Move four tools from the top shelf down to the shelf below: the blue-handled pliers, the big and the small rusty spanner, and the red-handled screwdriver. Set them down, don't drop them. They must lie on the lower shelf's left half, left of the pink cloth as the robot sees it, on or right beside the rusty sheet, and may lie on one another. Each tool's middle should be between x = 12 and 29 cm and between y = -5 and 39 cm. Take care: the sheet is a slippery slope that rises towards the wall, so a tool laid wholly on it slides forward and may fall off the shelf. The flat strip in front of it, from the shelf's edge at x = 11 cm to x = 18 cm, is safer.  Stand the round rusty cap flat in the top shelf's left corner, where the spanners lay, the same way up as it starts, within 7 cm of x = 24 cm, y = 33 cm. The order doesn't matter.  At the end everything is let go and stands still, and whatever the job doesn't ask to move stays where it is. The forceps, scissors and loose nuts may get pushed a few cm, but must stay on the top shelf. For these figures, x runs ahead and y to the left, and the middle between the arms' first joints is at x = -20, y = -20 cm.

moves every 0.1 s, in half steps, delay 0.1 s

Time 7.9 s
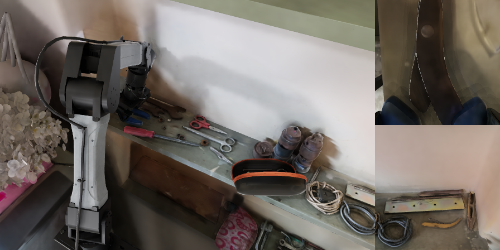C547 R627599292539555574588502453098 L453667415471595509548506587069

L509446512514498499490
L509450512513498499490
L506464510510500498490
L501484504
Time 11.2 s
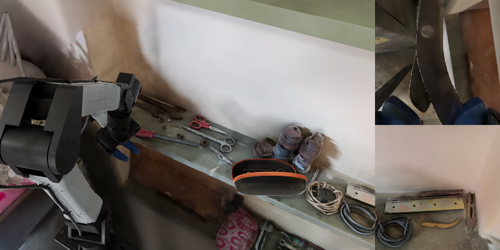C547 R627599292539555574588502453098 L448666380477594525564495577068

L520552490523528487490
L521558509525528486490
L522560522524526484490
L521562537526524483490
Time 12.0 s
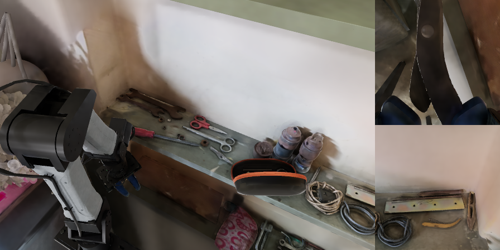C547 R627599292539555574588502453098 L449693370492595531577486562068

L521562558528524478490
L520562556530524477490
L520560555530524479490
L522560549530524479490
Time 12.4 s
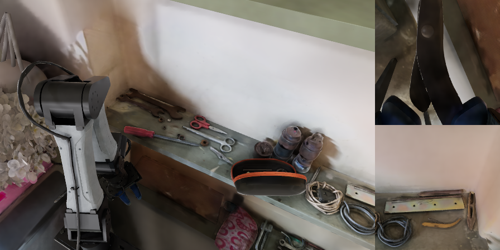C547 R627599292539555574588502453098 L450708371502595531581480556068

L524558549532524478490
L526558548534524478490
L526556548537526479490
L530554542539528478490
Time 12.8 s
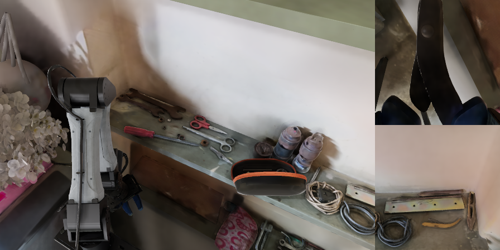C547 R627599292539555574588502453098 L451723369512594533583472549068

L532552537539528478490
L537552535540530477490
L542552530540532477490
L546550533540534477490
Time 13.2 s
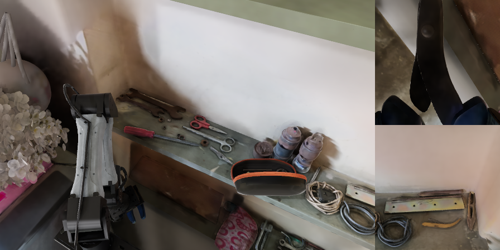C547 R627599292539555574588502453098 L453737369522589539585462538068

L549548536543534478490
L546546546543530478490
L543548549541526479490
L536544559538516481490
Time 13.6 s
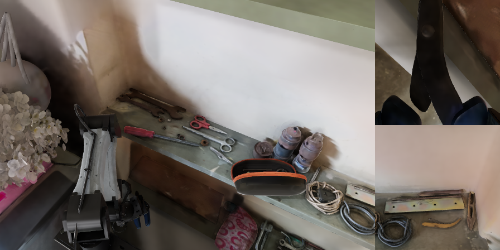C547 R627599292539555574588502453098 L457751371533582547585453522068

L529540566534510482490
L518532572529498482490
L510528574525488481490
L502524575520478481490
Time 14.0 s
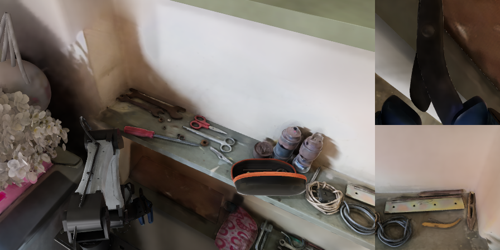C547 R627599292539555574588502453098 L458762381536574557584448516068

L494522576519472482490
L484518578516464481490
L474516579516458481490
L471512574513456480490
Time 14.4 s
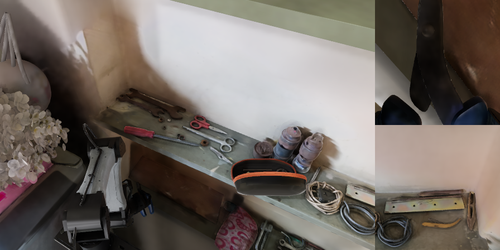C547 R627599292539555574588502453098 L455769392530568567578442524068

L472510565512456480490
L477504550510464483490
L482502542509470486490
L487500538510476487490
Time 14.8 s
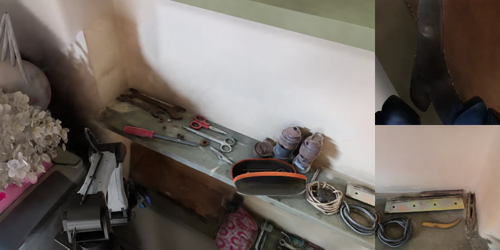C547 R627599292539555574588502453098 L450773401518566573568438539068

L492498533509480490490
L495496530510484492490
L497492525510486492490
L499490524510490492490
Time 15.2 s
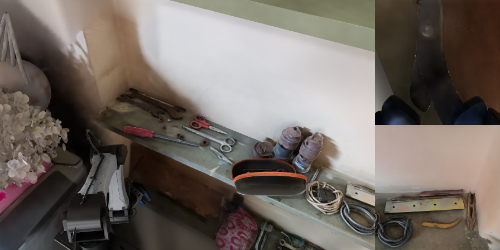C547 R627599292539555574588502453098 L447775405512565575562436546068

L500494522509492494490
L503496523507494497490
L504498522507496497490
L507494517509498496490
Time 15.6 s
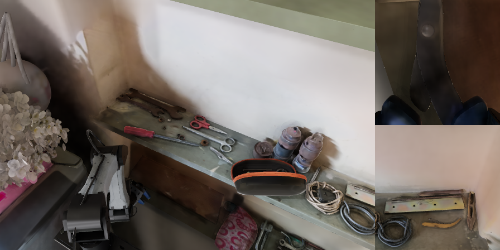C547 R627599292539555574588502453098 L446777406508567574559437550068

L507490512509500496490
L508486510511500496490
L509484512511502496490
L510482513511502496490
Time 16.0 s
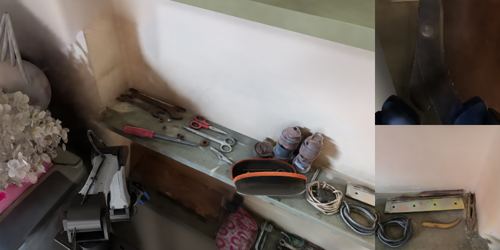C547 R627599292539555574588502453098 L445778406507568573558438552068

L510482513512502497490
L510482515512502497490
L508482514512502497490
L503484514510502498490
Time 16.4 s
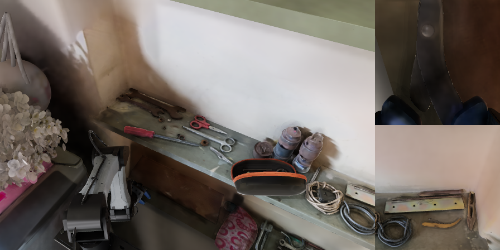C547 R627599292539555574588502453098 L446778407507567574558436551068

L500486511508500499490
L501490508
L500496504
hold
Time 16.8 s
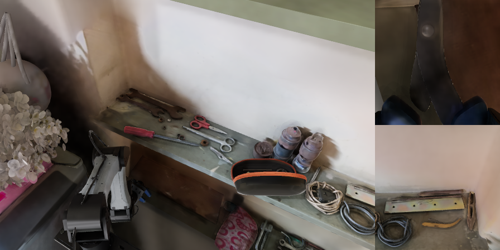C547 R627599292539555574588502453098 L446776408507563577558434549068

hold
hold
L500508500496502501490
L501514502494502502490
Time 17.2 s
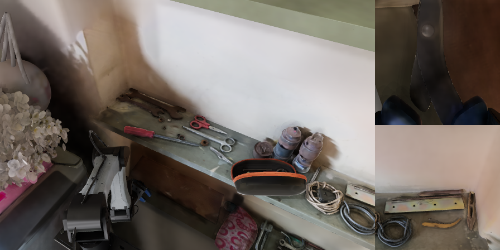C547 R627599292539555574588502453098 L446776408508563577558434548068

L502518499491500504490
L502522495489500504490
L500522489489500504490
L500520489489500504490
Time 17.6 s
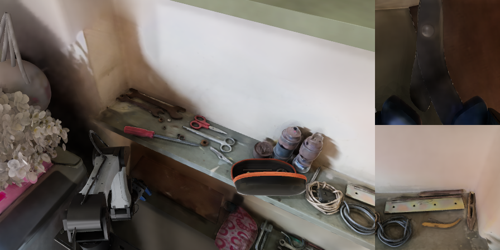C547 R627599292539555574588502453098 L447776410508563577558434548068

L498516490491500504514
L498514490493500505514
L498512490493500505513
L499514487493500505500
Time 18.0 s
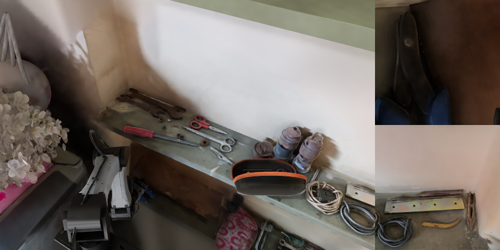C547 R627599292539555574588502453098 L447776410508564577558434548080

L500518483489500504500
L499518481489500504500
L498502479496502500500
L497484477503504497500
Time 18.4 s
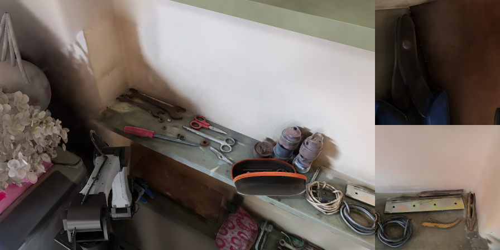C547 R627599292539555574588502453098 L447777410507564576559436549081

L504466468508516503500
L513448467513530512500
L515442473514542520500
L517438484516548524500
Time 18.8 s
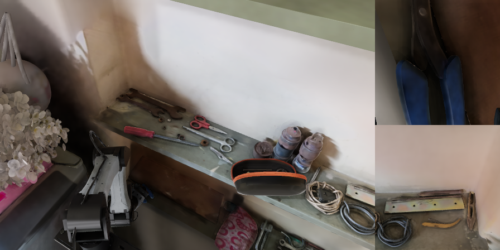C547 R627599292539555574588502453098 L448776399511568573565439546081

L520438496517552526500
L522440496517554527500
L523444487516554528500
L523448478513554527500
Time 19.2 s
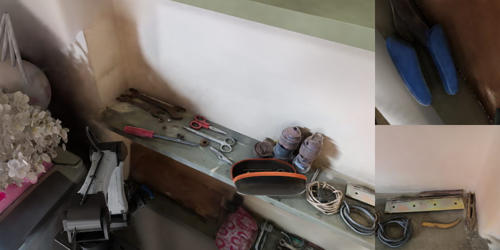C547 R627599292539555574588502453098 L452770393520569570581448528081

L524446473510554526500
L523444476512554525500
L523438478514556525500
L523434476513556523500
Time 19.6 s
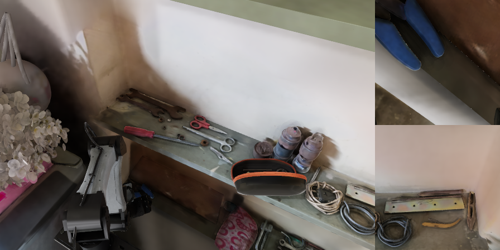C547 R627599292539555574588502453098 L455765385528573563591460506081

L523424471511558522500
L522418470510558520500
L520396468505552517500
L517378463499548513500
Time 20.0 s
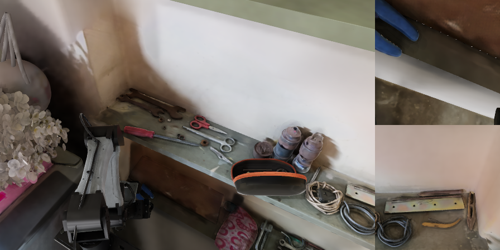C547 R627599292539555574588502453098 L458754378535576555594471480081

L507362469490524506500
L495356483484504502500
L485366489478480498506
L476380488471464497506
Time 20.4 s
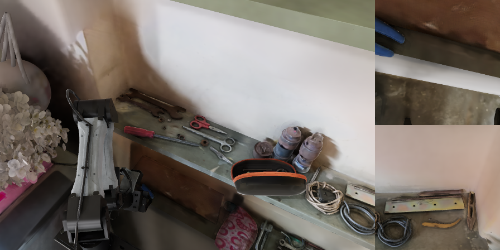C547 R627599292539555574588502453098 L459731375537580548592476470082

L470390484467452494505
L468394478463444493500
L470388473465446493500
L472386468465446494500
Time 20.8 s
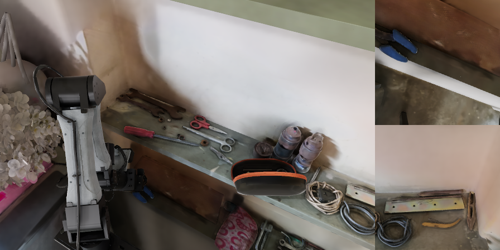C547 R627599292539555574588502453098 L455707379528582551596475488088

L476386460464452495500
L480390450460454497500
L487394456456456498500
L492394464454456499500
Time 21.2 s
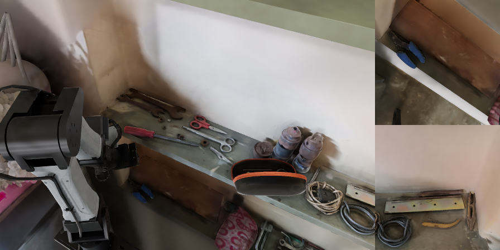C547 R627599292539555574588502453098 L451683382517582554596475509088

L495410487453454501505
L496422506456452503505
L496448521461454505500
L495466530466456507500
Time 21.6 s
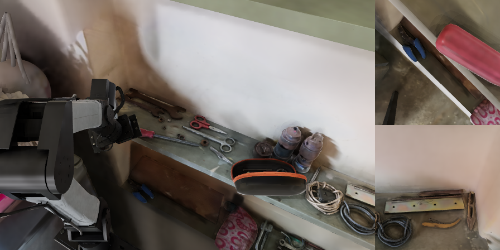C547 R627599292539555574588502453098 L452665389508589545593478528092

L498482538471460509500
L501484551478462509500
L505484561484464509500
L505486567487464510500
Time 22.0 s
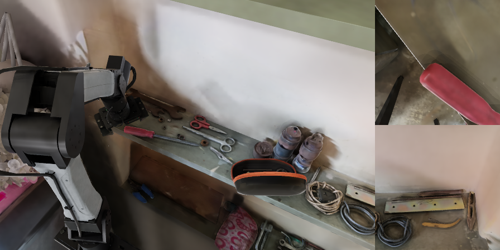C547 R627599292539555574588502453098 L454661399498594535589486544092

L507490566489466511500
L505494561489468511500
L500498539491474510500
L497498529490476508500
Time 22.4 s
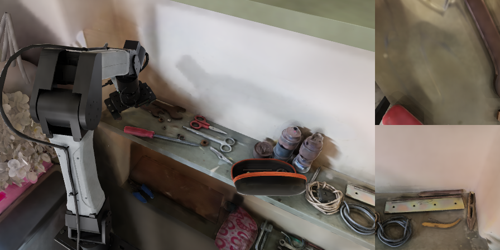C547 R627599292539555574588502453098 L457660412490595531584491554092

L496498521492478507500
L499498524494480507500
L499498518494482507500
L496498512494484507500
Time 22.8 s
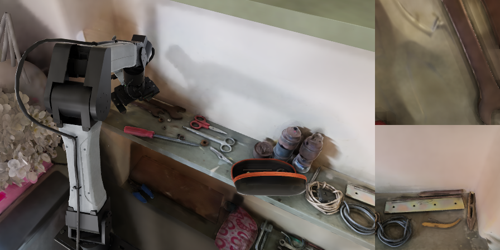C547 R627599292539555574588502453098 L459660418486595528580494560092

L494498507494486507500
L493498505496486506500
L494498507495488504500
L496498510495488504500
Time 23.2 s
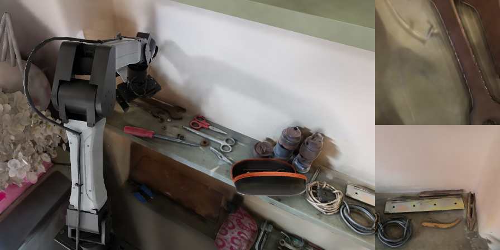C547 R627599292539555574588502453098 L459660421483595527578496563092

L496498512495488504500
L495498504496488506500
L494498496495490504500
L493498492495492504500
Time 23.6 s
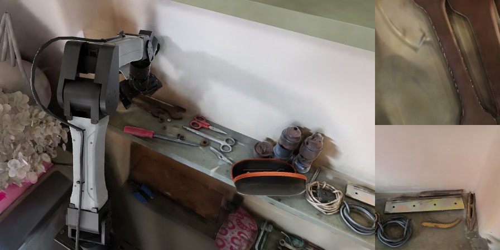C547 R627599292539555574588502453098 L460660424482595526576497565092

L491498493497492503500
L491498495497492503500
L491500495497492503500
L492500497497494503500
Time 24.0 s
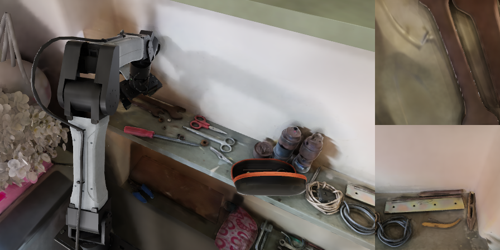C547 R627599292539555574588502453098 L460660423481595525576498565092

L495500498
L497500497
hold
hold
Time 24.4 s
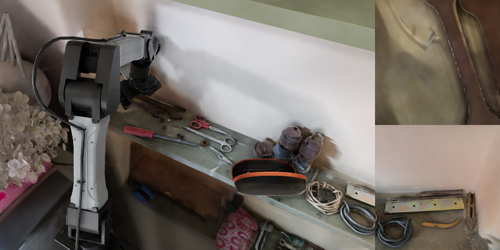C547 R627599292539555574588502453098 L459660423479595523574500567092

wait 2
L500516504503500501500
L501532508505498502500
L502550510506498504500
L500564506504496505500
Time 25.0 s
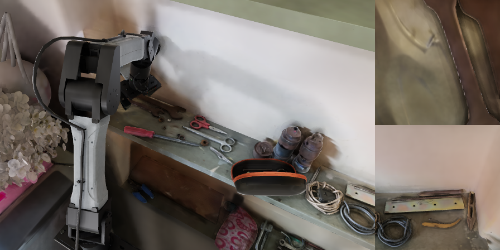C547 R627599292539555574588502453098 L459661424478594525573499568092

L501564504504498505500
L500556506505498502500
L500544506505498502500
L502536506
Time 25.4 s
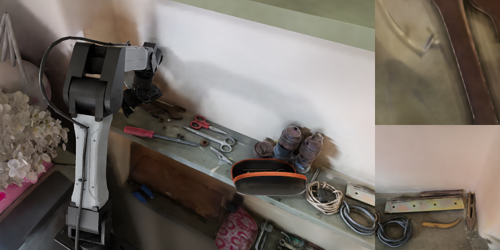C547 R627599292539555574588502453098 L459670424476594525573501569092

L501532504
L502528499
L500526496
L500524494
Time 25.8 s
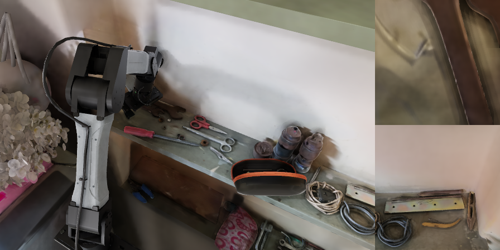C547 R627599292539555574588502453098 L459673425475593527572499569092

L501520493
L501520493
L501518491498500501460
L501516491498500501460
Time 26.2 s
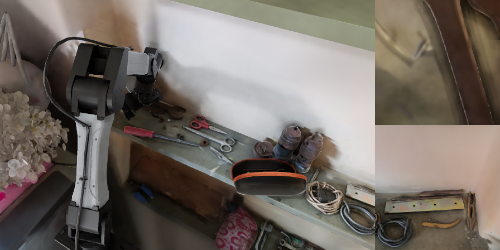C547 R627599292539555574588502453098 L459674425475593527572499569083

L500516489498500501460
L499516487498500501460
L502516488497502499460
L506516489496502495475
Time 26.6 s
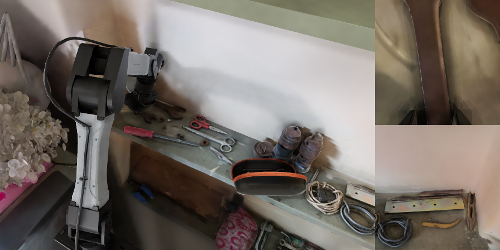C547 R627599292539555574588502453098 L458674426473592528572500570021

L506514489494502496485
L508516488493502494485
L508516488493502494485
L506508489494502496490
L506502489494502496490
L506484489494502496490
L506468489494502496490
L506440483494502496490
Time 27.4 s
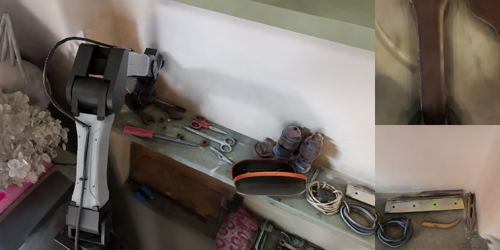C547 R627599292539555574588502453098 L458674426472592529571500570016

L504414479496502495490
L503406480
L501402487
L500408504510500498490
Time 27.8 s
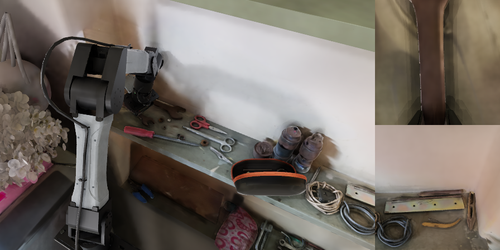C547 R627599292539555574588502453098 L458671421475594521572504569016

L500418517515500500490
L500428522517500500490
L500432522517500500490
L501434523517500500490
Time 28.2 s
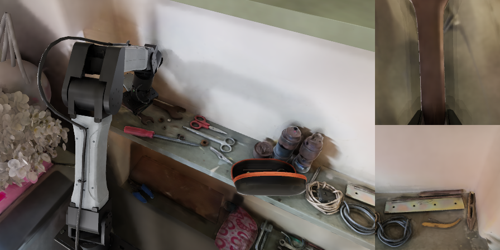C547 R627599292539555574588502453098 L458669419475595519572505569016

L501432523517500500490
L499438524517500500490
L499458518513500501490
L497484508505500502490
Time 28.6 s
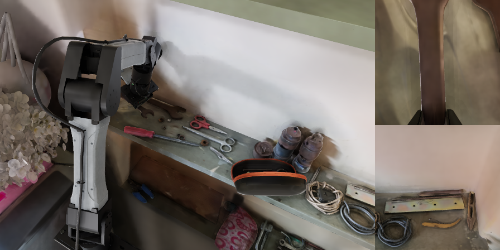C547 R627599292539555574588502453098 L459661421476594525572499569016

L494504502
L496508501
L496508501
L496510501
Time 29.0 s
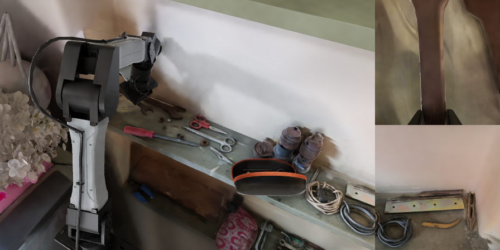C547 R627599292539555574588502453098 L459659422476593527572498569016

L498510501
L500510500
L500510500
L500510500
L500510500
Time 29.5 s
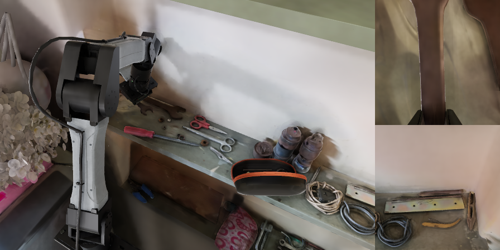C547 R627599292539555574588502453098 L458659422475593527572499569016

L500506500
hold
hold
hold
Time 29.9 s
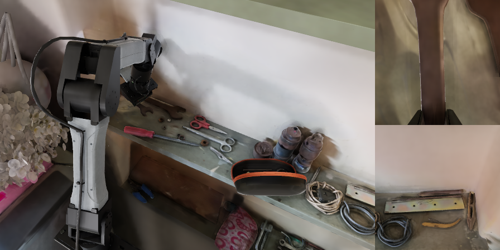C547 R627599292539555574588502453098 L458660422475593526572500569016

L498498490
L496496478502498499490
L491492452506496500490
L486484428510492498490
L486468417518490497490
L487460423525488497490
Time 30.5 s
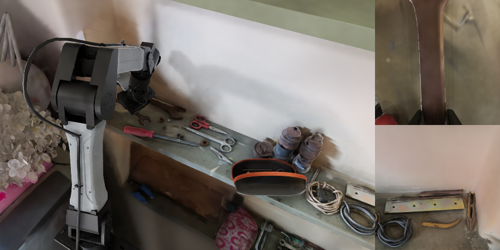C547 R627599292539555574588502453098 L457663413474594524572502570016

L488472427526486496490
L486488428525486497490
L486506428525486497490
L487514430525486497490
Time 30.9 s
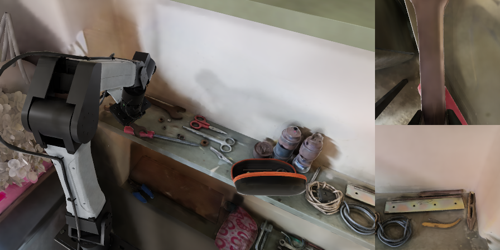C547 R627599292539555574588502453098 L455661398474592530569496573016

L492522436527486498490
L495528444529484497490
L497540454529484497490
L497548460530482494490
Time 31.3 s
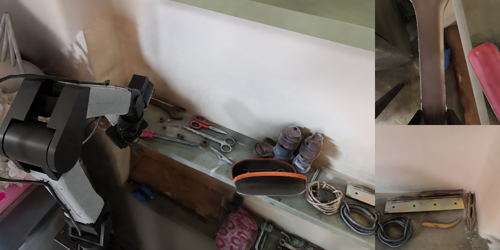C547 R627599292539555574588502453098 L453666385472589536566491575016

L502556471530482494490
L506560478529482493490
L513562490529484493490
L516568496527482491490
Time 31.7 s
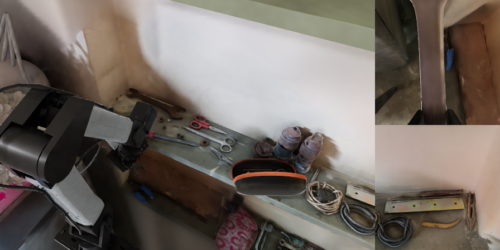C547 R627599292539555574588502453098 L453677377470586541562484577016

L517572495523484493490
L520570496524484490490
L523568497524484490490
L522568496526484490490
